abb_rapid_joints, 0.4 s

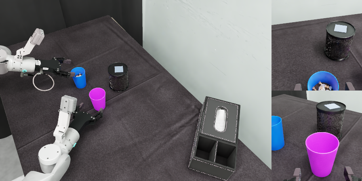R joints 2 22 -42 -98 17 7 -3, 434 52 60, 73 63 -25, 65 -76 0, 72. L joints 22 38 5 -123 -38 25 13, 433 246 114, 89 -14 -43, -16 -99 0, 72. Camera 311 -484 773, 33 56 -76, 86 -51 0
T_ROB_R: MoveAbsJ [1.7,22.4,-41.8,-97.6,17.1,6.8,-3.2], vmax, fine, tool0;
T_ROB_R: g_MoveTo 72.4;
T_ROB_L: MoveAbsJ [21.8,38.3,4.6,-123.1,-37.5,25.2,12.5], vmax, fine, tool0;
T_ROB_L: g_MoveTo 72.0;

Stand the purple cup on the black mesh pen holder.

T_ROB_R: MoveAbsJ [9.3,14.6,-43.2,-85.7,16.7,5.4,-1.8], vmax, fine, tool0;
T_ROB_L: g_MoveTo 72.4;
